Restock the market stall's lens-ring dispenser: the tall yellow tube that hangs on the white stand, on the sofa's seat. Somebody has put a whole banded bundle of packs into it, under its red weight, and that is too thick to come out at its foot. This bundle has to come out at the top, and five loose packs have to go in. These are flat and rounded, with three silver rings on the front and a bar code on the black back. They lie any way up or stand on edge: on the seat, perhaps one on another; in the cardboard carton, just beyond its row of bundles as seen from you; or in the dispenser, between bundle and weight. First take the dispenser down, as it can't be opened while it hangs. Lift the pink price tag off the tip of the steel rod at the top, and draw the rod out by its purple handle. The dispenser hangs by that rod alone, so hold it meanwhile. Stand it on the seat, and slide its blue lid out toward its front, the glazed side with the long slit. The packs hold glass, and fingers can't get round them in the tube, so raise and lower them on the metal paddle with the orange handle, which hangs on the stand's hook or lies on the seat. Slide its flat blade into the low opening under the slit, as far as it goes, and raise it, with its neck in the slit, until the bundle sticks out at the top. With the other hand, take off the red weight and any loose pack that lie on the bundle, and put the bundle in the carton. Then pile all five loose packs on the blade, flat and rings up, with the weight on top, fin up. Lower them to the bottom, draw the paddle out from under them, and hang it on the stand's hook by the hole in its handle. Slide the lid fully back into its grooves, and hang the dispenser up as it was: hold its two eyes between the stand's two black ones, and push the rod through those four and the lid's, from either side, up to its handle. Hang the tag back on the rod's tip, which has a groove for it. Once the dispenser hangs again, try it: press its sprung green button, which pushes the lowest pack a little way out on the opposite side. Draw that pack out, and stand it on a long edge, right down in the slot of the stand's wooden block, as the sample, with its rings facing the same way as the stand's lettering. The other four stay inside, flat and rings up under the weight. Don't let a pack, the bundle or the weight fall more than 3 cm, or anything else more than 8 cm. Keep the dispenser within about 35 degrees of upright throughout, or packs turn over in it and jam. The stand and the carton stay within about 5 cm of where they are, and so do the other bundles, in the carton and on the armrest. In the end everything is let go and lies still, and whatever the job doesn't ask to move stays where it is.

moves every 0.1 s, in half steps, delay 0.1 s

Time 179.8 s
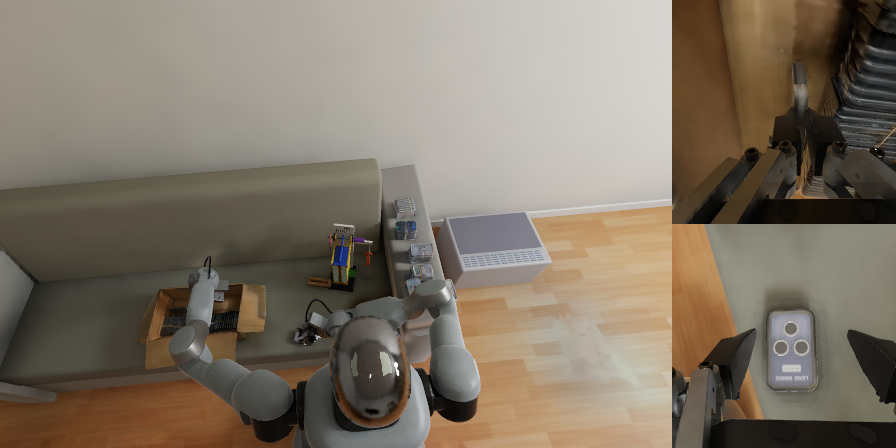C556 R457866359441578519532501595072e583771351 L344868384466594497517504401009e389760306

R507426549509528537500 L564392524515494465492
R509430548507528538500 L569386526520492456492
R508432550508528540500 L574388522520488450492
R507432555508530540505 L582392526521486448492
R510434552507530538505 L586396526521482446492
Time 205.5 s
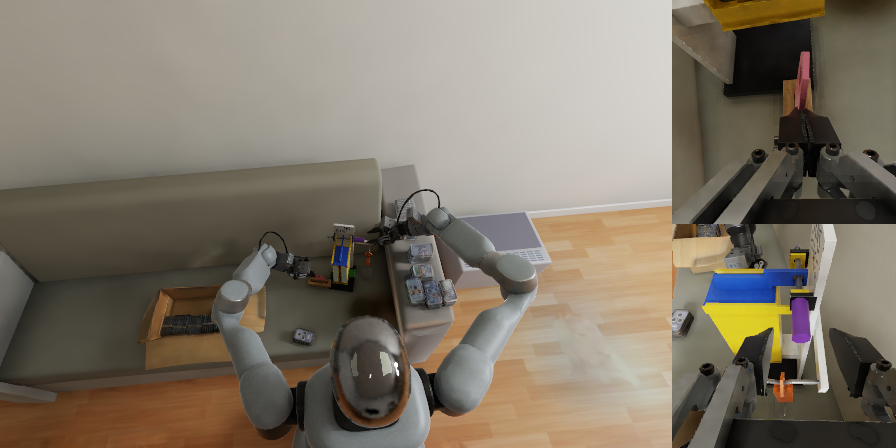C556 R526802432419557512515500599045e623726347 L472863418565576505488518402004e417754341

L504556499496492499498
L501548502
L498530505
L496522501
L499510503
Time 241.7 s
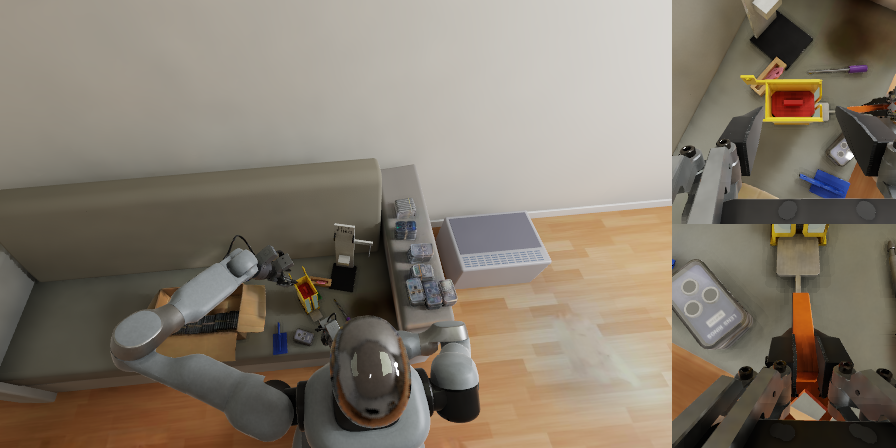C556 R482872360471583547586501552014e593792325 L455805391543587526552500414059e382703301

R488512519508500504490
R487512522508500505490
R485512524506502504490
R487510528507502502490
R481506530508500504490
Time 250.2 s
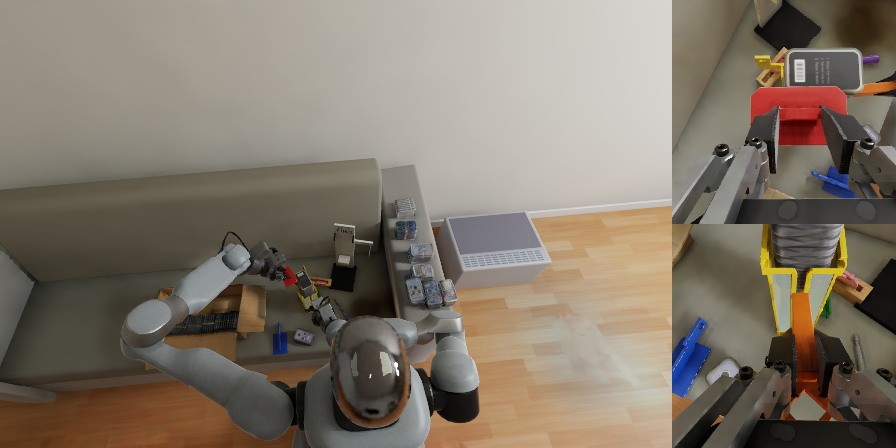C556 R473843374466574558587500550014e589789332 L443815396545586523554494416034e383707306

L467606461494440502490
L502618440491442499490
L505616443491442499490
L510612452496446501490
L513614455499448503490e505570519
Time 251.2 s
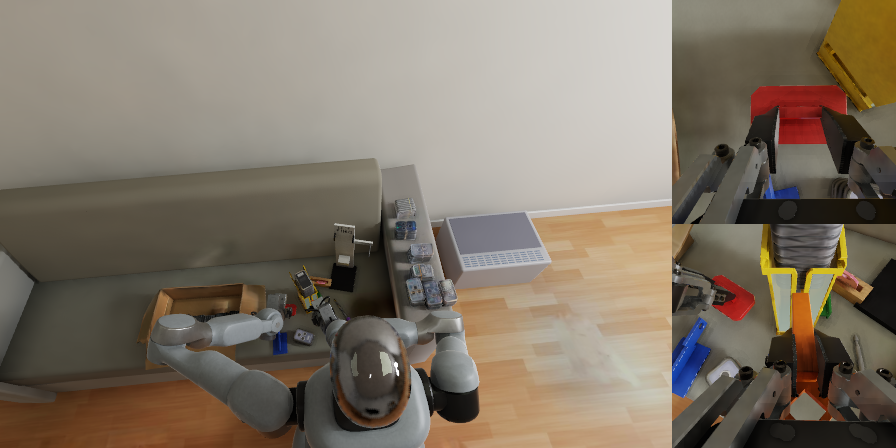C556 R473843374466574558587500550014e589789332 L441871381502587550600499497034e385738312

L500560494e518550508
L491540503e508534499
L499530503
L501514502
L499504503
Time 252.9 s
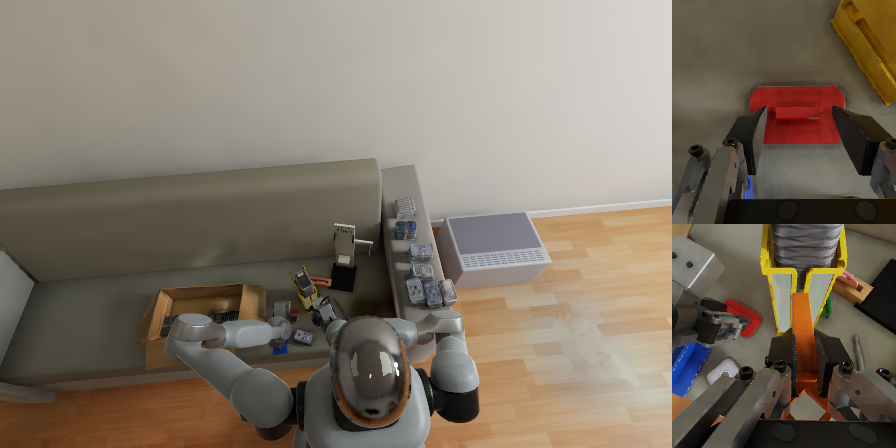C556 R473843374466574558587500550014e589789332 L441881381500586550600500499054e388745314

L500414489502506499500
L500386517511536496500
L498382537519564493500
L478386551524574496500e454436404
L478390557524580496500e469456422
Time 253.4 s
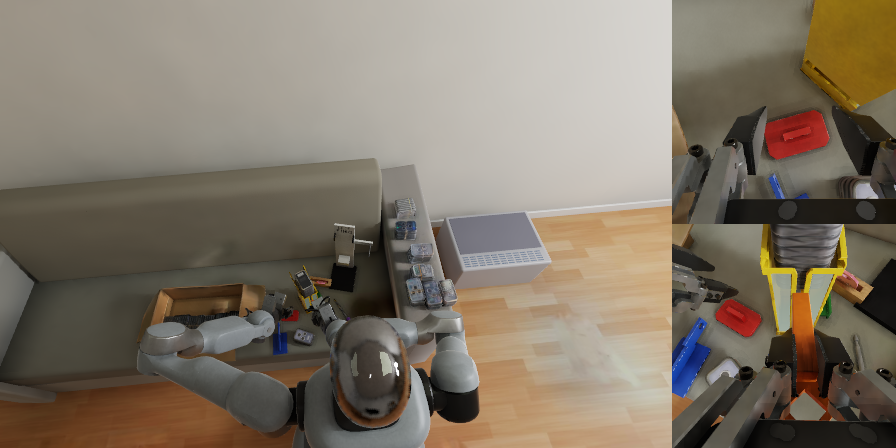C556 R473843374466574558587500550014e589789332 L442855385527579555590499457054e380732302

L472392563528578501500
L471388572534576507500
L484398561540574515500
L493402558546570522500
L515404548550566526500
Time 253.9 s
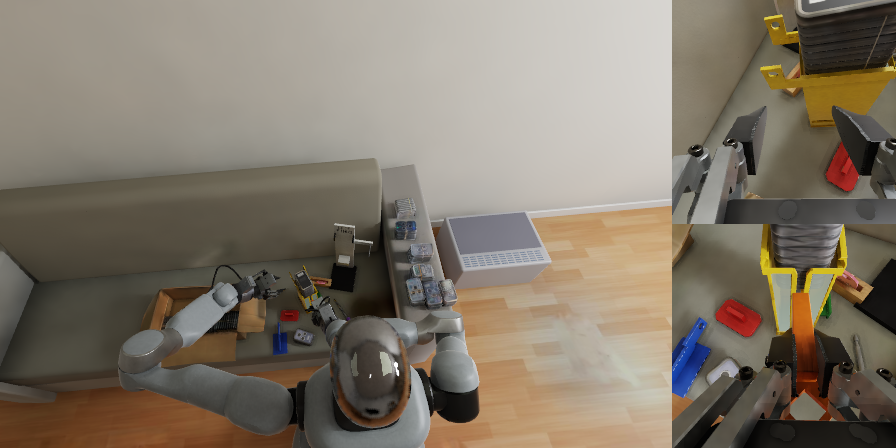C556 R473843374466574558587500550014e589789332 L441828398559567545536527411054e377724294

L520408544555560529500e500492500
L535412536558558530527e498496494
L538418533560554531527
L539426524563552528518
L533434522566552525500
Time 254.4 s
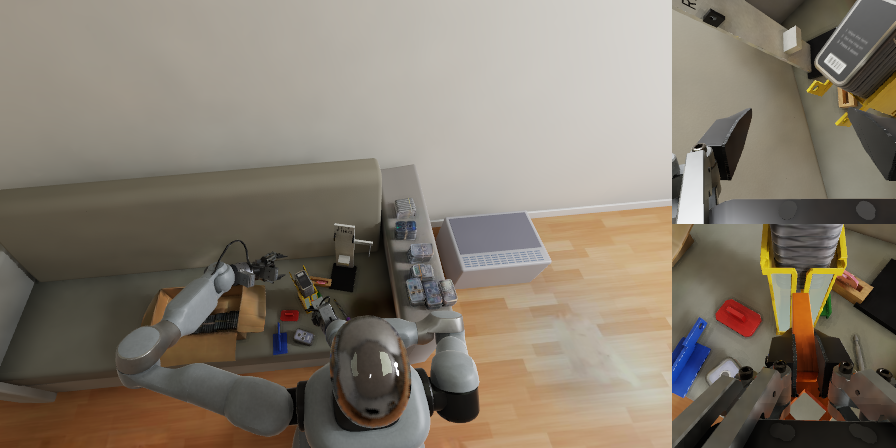C556 R473843374466574558587500550014e589789332 L449806408564560547475574438080e377722295

L518456515568548518500
L506472511569548513500
L482502504569546507500
L472512506572546499500
L463532498576546498518
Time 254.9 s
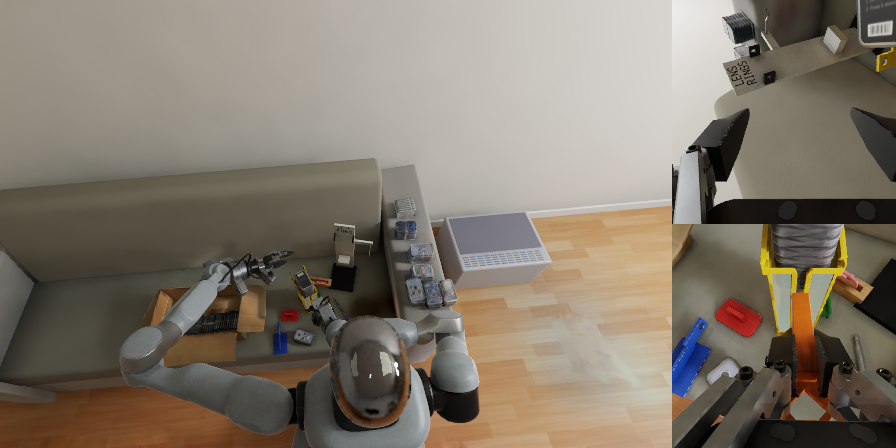C556 R473843374466574558587500550014e589789332 L451799410581536547454588510080e379728299

L456542490580548497518e539578577
L460554478580540503513e538584563
L465562474576526509500e533578539
L485558469567508514500
L502550465563498515500
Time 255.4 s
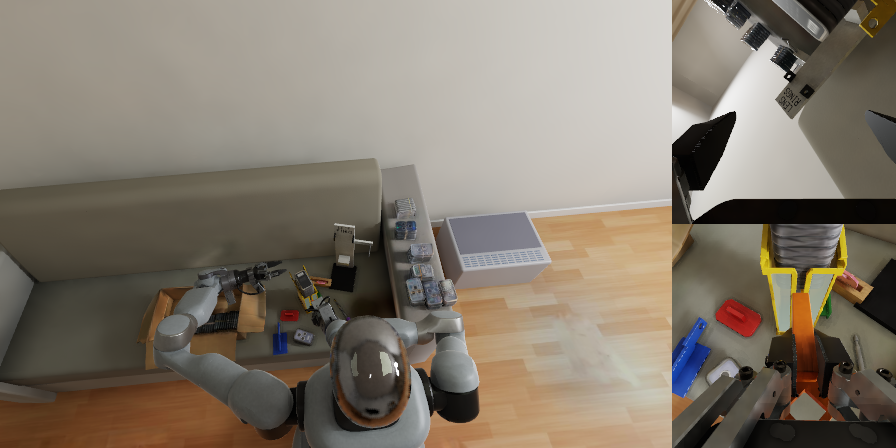C556 R473843374466574558587500550014e589789332 L446810404593511536464554576098e384744308

L517544453557494516500
L526542450554490514500
L530536447554490514500
L531540444550490514500
L515516471527492505500
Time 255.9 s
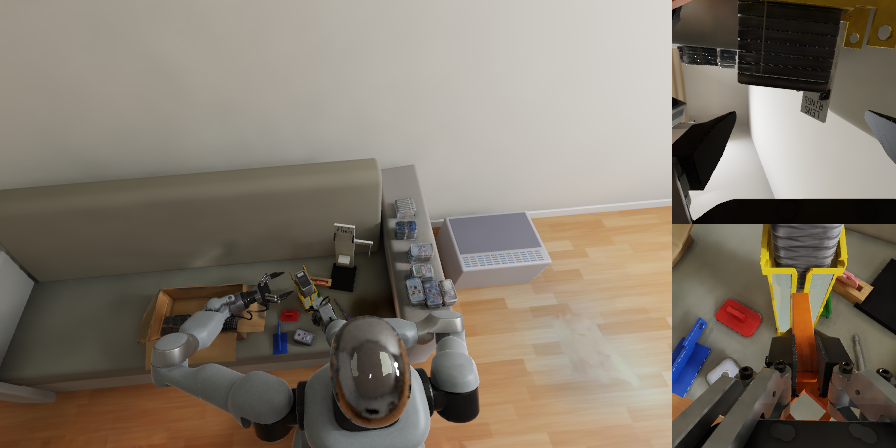C556 R473843374466574558587500550014e589789332 L452822391589505545455506589098e383752298

L499500492515492501500e504548441
L490496502504494499500
L499496504
L500498500
hold
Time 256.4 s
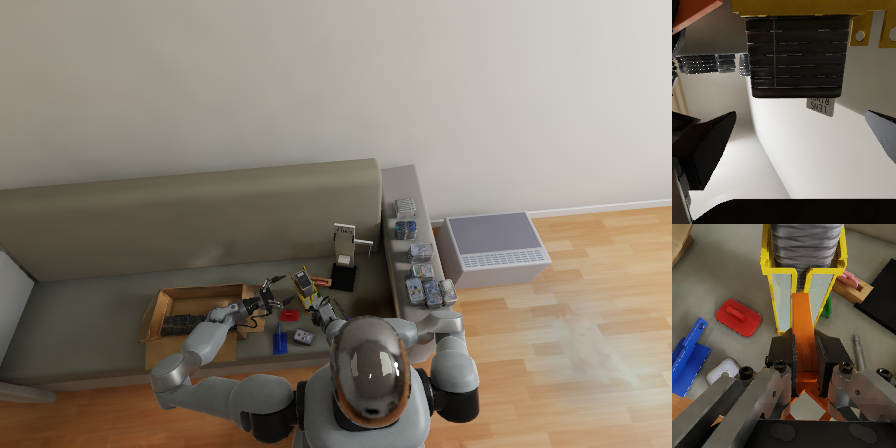C556 R473843374466574558587500550014e589789332 L452822390587502549451500587098e383761288

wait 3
L519504510
L537506520503500501500
L546502522
L541502519e516532498
L537502519e517536494
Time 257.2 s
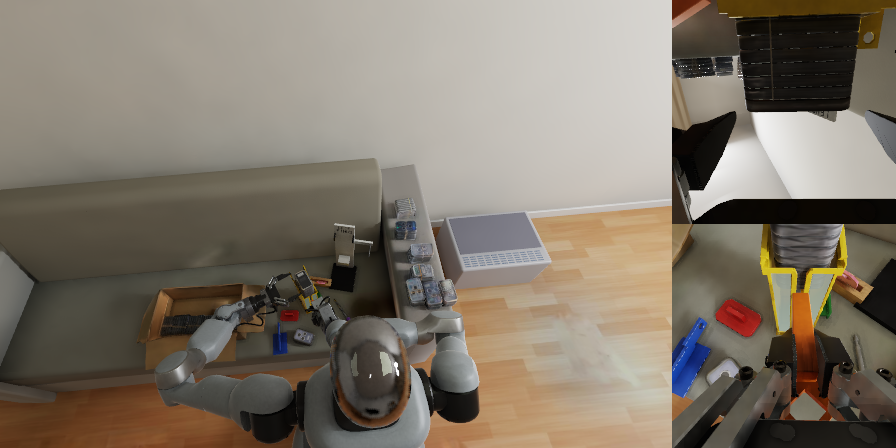C556 R473843374466574558587500550014e589789332 L459824394587503548452499587098e385764290

L535498521
L521498511
L510498503
hold
hold
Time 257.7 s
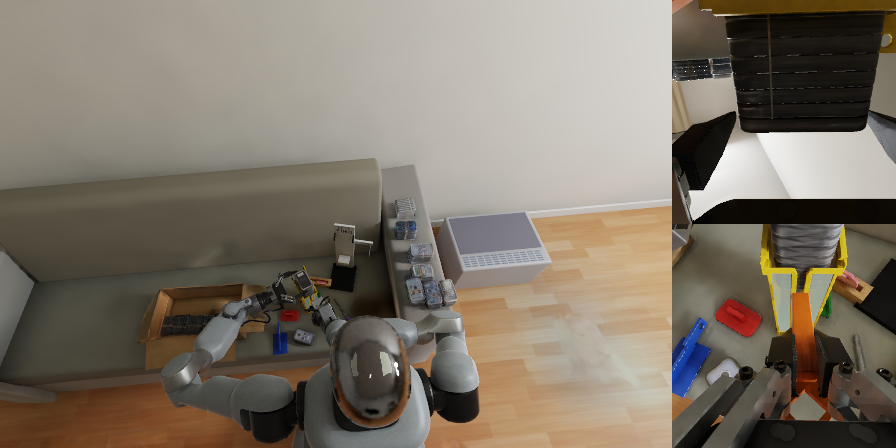C556 R473843374466574558587500550014e589789332 L464823397587502549451499587098e387768290

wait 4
L500498500
hold
L500498500500500500460
L498500501500498500460e504508492
L498500501500498500460e504508492
L500500500499500498460
L502500499500500500460
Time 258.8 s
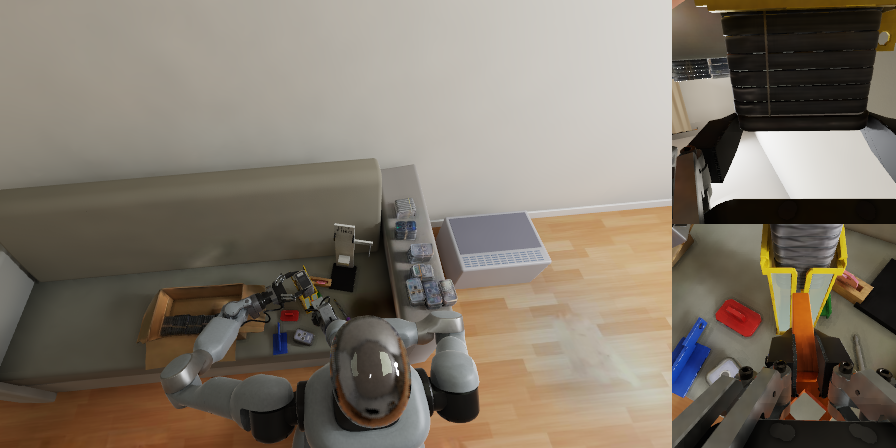C556 R473843374466574558587500550014e589789332 L464823397587502549451499587083e387768289

L498502501500500500460
L499492498
L497484503
L499480503
L499478503e499506481
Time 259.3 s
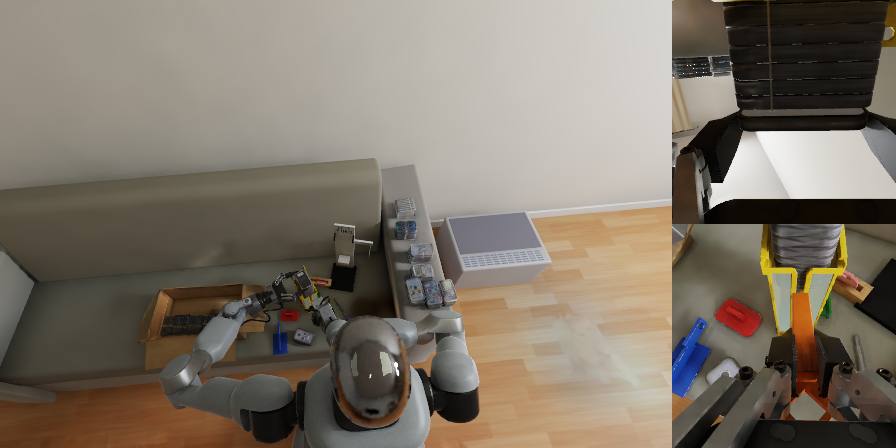C556 R473843374466574558587500550014e589789332 L464821397587502549451499587083e387768289

L498484501e502510482
L501494497
L503500497
hold
hold
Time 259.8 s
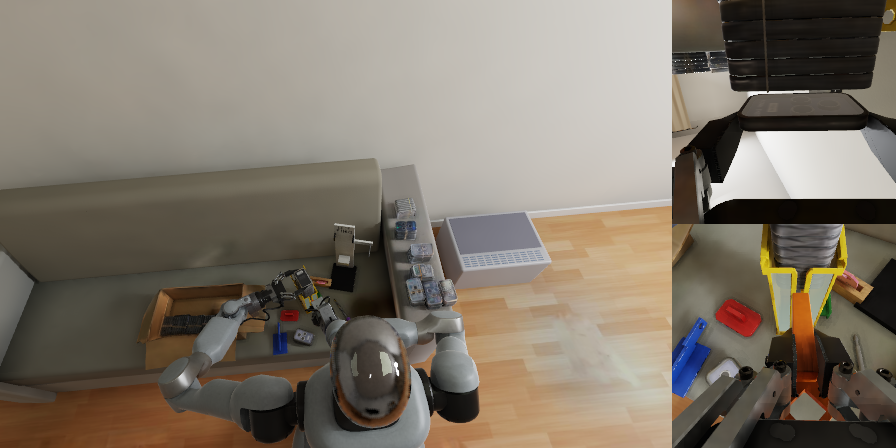C556 R473843374466574558587500550014e589789332 L464819397587501549451499587083e386768286

hold
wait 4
L476488485497498497490
L451476471495498493490
L448470474483488470490
L465466481470480447490
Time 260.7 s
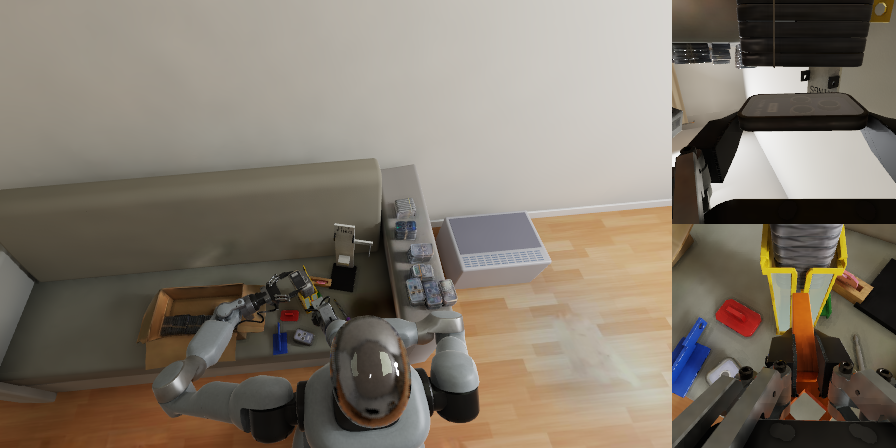C556 R473843374466574558587500550014e589789332 L456814394584495553447510584084e385767281

L480480473465482440490e508526446
L477480478465480440490e509524443
L479486478464478441490
L485496469464480441490
L481510464460480442490
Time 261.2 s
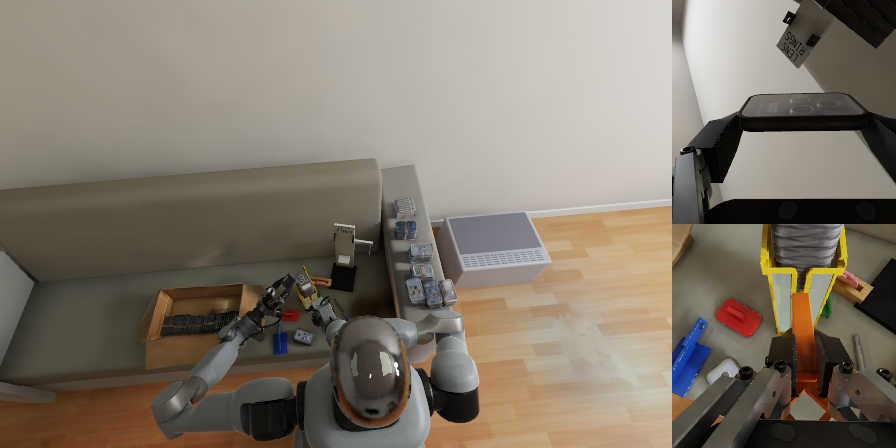C556 R473843374466574558587500550014e589789332 L449810388562474574454564561084e386769269

L484522461458482443490
L484534457458482443490
L485544452456482444490
L490554450456482444490
L495554451460484442490
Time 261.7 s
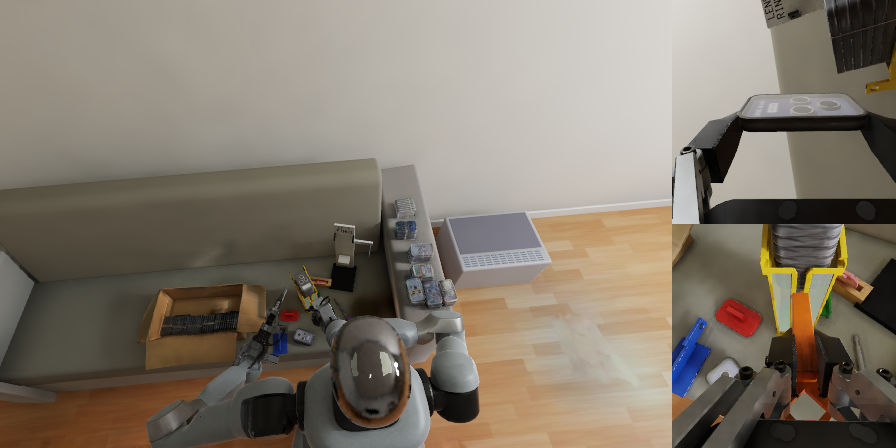C556 R473843374466574558587500550014e589789332 L443820378533482593491597522084e386769257

L507560449463486439490
L511562447466486436490
L519568448468486435490
L524572449470488434490
L527572452470492434490
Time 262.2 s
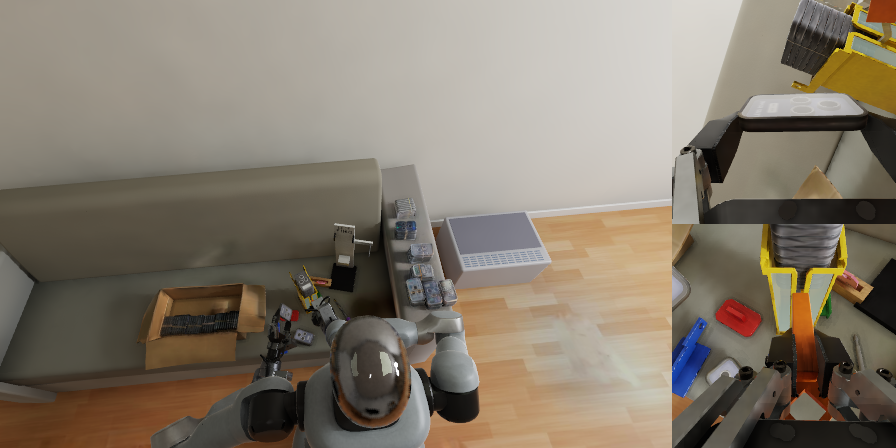C556 R473843374466574558587500550014e589789332 L446837365515498599549587494084e390772249

L526572454469494437490
L529568462469496439490
L534566464469500439490
L533564469470502441490
L530564472469504443490
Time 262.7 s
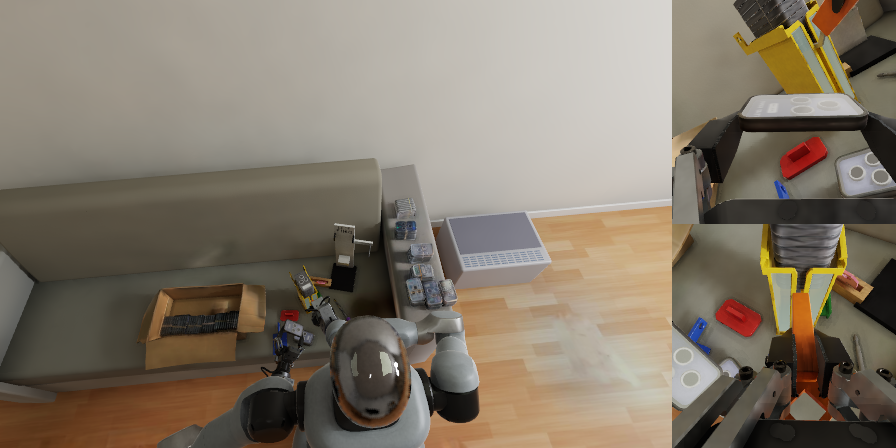C556 R473843374466574558587500550014e589789332 L453854355517518597588541477084e393775246

L530566472469504443490
L527562475471504444490
L514538486485504469490
L501512497496502495490e504502494
Le505502490
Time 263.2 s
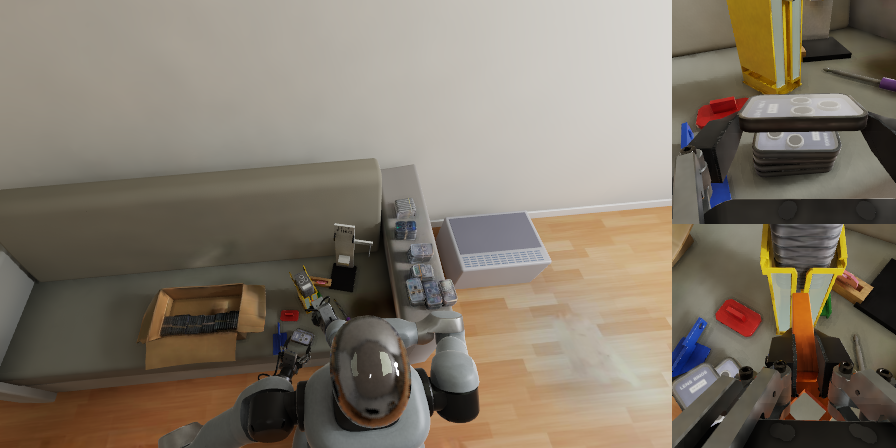C556 R473843374466574558587500550014e589789332 L459866351529528592595502470084e393775247

hold
hold
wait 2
L504516511
L506530523
L503536526
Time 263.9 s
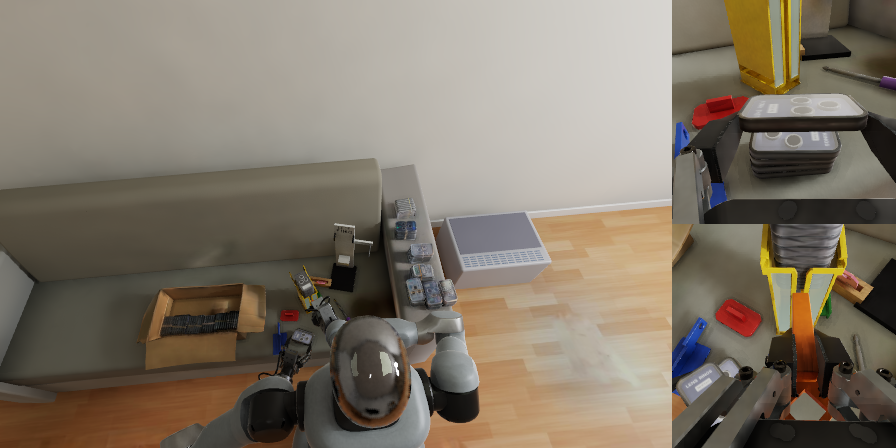C556 R473843374466574558587500550014e589789332 L460868353529528592595501470084e395778247

L499536522
L498528511
L496522506e521516486
L496512501e515510484
L493506498
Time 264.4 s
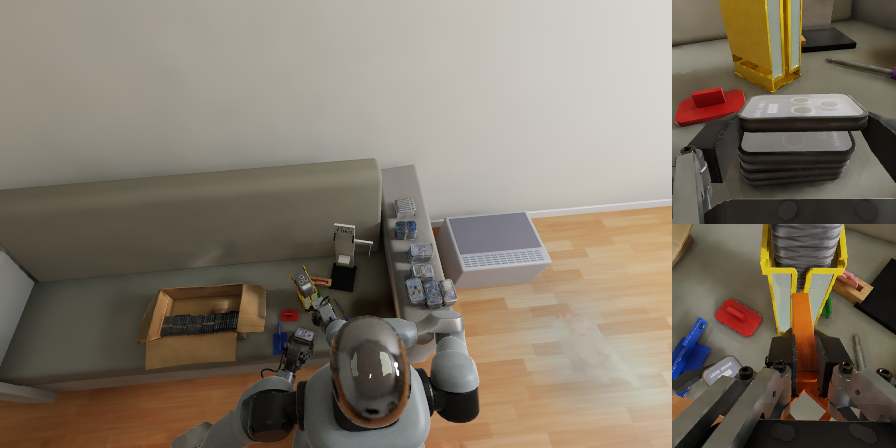C556 R473843374466574558587500550014e589789332 L461874356529528592595501470084e399783247

L493504498
L496504499
L496502499
L496502499
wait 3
L497502499500500500516
L499502498500500500516
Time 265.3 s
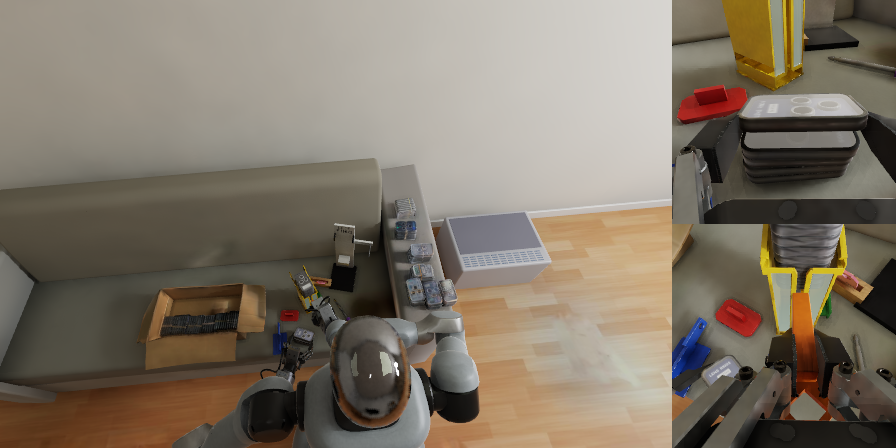C556 R473843374466574558587500550014e589789332 L460874356529528592595502470084e400783246

L500500500500500500514
L501498502500500500505
hold
L503496501
hold
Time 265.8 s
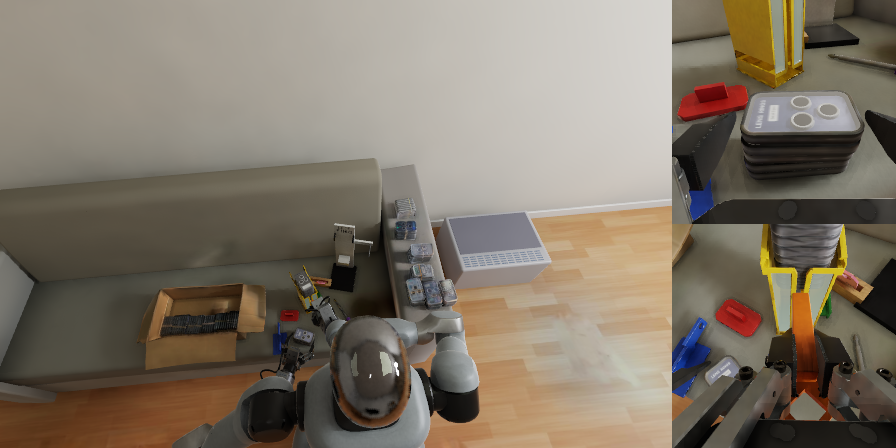C556 R473843374466574558587500550014e589789332 L460874356528528592595502470098e398781246

L497466492500502500500
L494432483
L498416494491526499500
L510416509480550499500
L500420530480558503500
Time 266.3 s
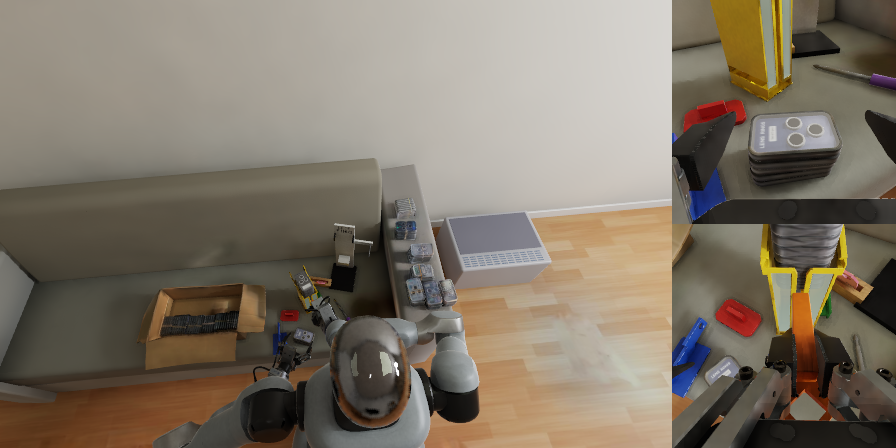C556 R473843374466574558587500550014e589789332 L458862354545537582588499452098e389769250

L512430532477562500500e453418551
L500432540476562504500
L487426552477560508500
L469416573482548519500
L454404596489534528500
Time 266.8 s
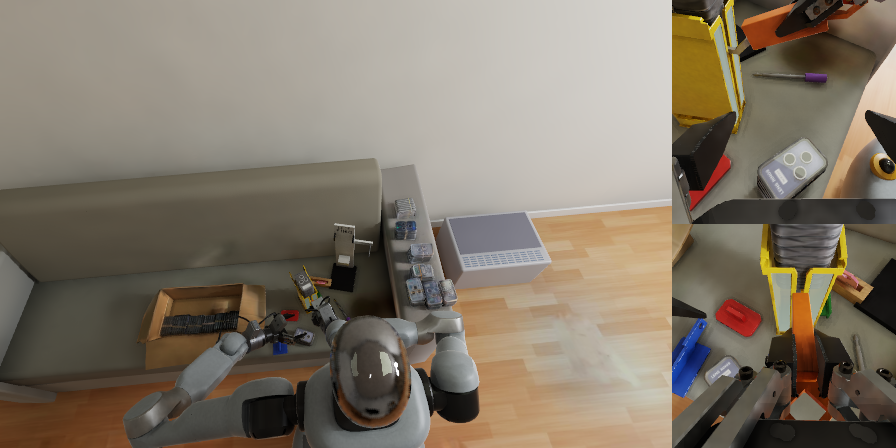C556 R473843374466574558587500550014e589789332 L458844363575556535550486415098e378753265

L453400604496518531500
L449406606502504533500
L453408598502502535500
L458402600504502535500
L490426584499498532500
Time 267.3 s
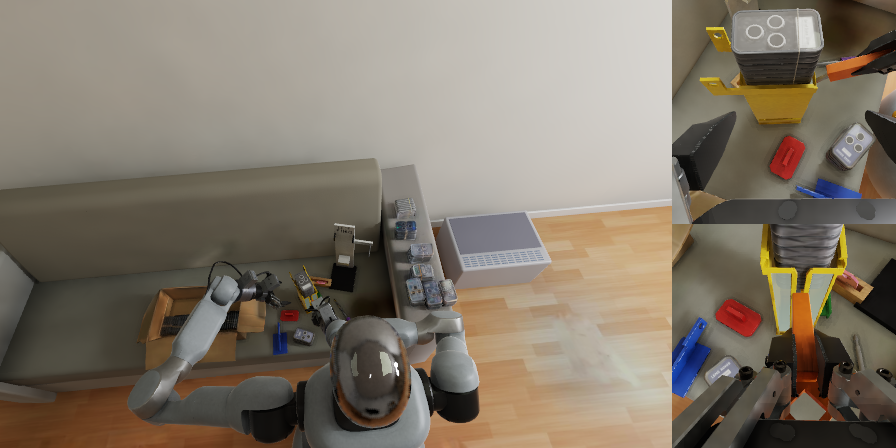C556 R473843374466574558587500550014e589789332 L445820388555579527545500411098e379753281

L520454567494496530500
L569504515492498514500
L593538481492494503500
L555542469492498503500e489434528
L512514487e495468510
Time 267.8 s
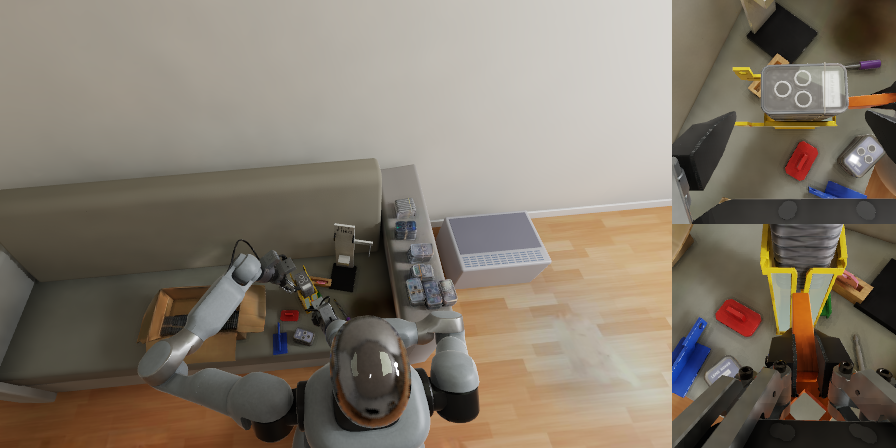C556 R473843374466574558587500550014e589789332 L458820393544586525549500413098e381748296

L497502497
hold
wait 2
L505508502496500506500
L510516505490500514500
L510522511490500521500e523392587
